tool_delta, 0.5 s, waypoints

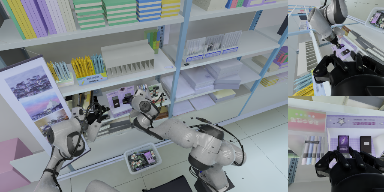R -119 925 916, -37 55 75, -90 -1 -43, 44. L -227 801 664, 54 43 73, -42 88 -21, 65. Camera 1011, 0 70 71, 100 0 0

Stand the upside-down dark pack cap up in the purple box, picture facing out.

R500501500501500500460 L500500501500500500499
